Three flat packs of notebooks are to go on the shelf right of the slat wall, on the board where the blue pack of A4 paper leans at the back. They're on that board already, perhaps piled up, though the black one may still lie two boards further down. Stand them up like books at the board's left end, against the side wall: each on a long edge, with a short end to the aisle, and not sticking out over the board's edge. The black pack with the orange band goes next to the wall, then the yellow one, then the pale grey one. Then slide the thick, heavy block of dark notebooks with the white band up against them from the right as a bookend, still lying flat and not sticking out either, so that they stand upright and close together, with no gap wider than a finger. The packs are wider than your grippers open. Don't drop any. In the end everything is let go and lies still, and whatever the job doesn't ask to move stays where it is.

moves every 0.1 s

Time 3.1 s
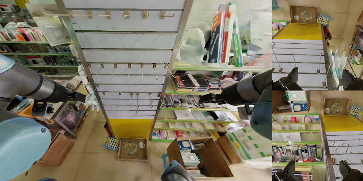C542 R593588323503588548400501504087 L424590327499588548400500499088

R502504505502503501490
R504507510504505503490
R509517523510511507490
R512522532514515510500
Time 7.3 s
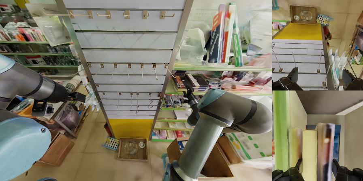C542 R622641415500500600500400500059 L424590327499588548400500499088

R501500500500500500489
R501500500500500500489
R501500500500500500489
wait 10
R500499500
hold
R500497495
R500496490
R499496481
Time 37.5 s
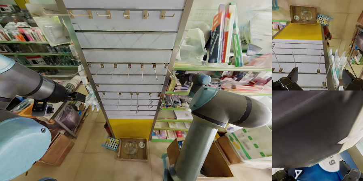C542 R625630455495546589408462514087 L424590327499588548400500499088

R489500501
R492500501
R494500501
R495500501
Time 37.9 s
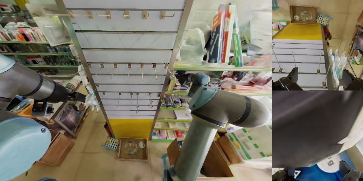C542 R623630455495545589408462514087 L424590327499588548400500499088

R495500501
R495500501
R495500501
R495500501
R495500501
R495500501
R495500501
R495500501
R495500500
R495500501
R498499500
R500499499
R504496493500500500500
R508493487500502500500
R510489474500504500500
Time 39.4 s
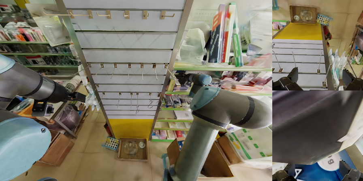C542 R624629453495545589409462515087 L424590327499588548400500499088

R509487465500504500500
R505484451500504500500
R502483444500503500500
R497483437
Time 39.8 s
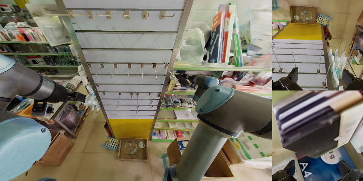C542 R627623435500546589410462519087 L424590327499588548400500499088

R495484435
R492485433501499497500
R490486433502498495500
R485487434503496491500
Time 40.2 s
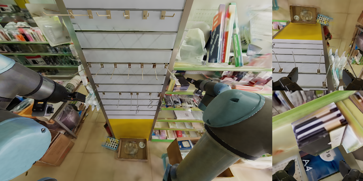C542 R624618411501544590408465518087 L424590327499588548400500499088

R482489436504494488500
R481491443505494486500
R483493451505494487500
R488496466504496491500
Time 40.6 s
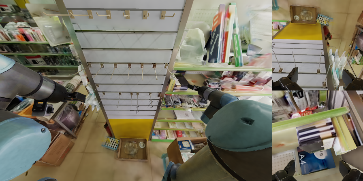C542 R618615391501539592403479509087 L424590327499588548400500499088

R491497476502497493500
R496499489501499497500
R498499495
hold
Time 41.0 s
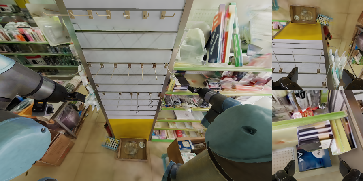C542 R616614386501537593402484508087 L424590327499588548400500499088

hold
hold
hold
hold
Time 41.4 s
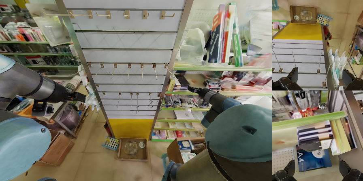C542 R616614386501537593402483508087 L424590327499588548400500499088

hold
hold
hold
hold
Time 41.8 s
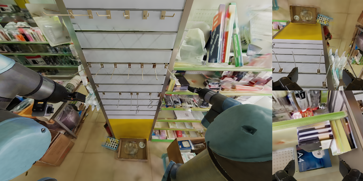C542 R616614386501537593402483508087 L424590327499588548400500499088

hold
hold
hold
hold
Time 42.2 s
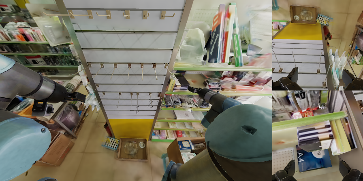C542 R616614386501537593402483508087 L424590327499588548400500499088

done
